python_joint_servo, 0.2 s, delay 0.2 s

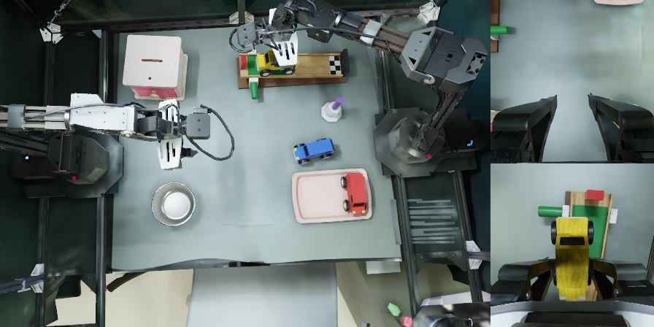R joints -34 16 -5 5 75 -38, 228 -91 144, -2 9 -100, 100 7 -1, 36. L joints -2 -21 30 1 55 -4, -4 139 194, -1 -43 -90, -100 0 1, 37. Camera -213 25 1029, 18 -1 -98, -6 -100 0
right.servo_j([-0.594, 0.273, -0.082, 0.085, 1.308, -0.661])
right.gripper.move(0.036)
left.servo_j([-0.040, -0.363, 0.532, 0.025, 0.954, -0.063])
left.gripper.move(0.037)

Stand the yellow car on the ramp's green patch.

right.servo_j([-0.629, 0.339, -0.118, 0.088, 1.250, -0.637])
right.gripper.move(0.000)
left.gripper.move(0.038)
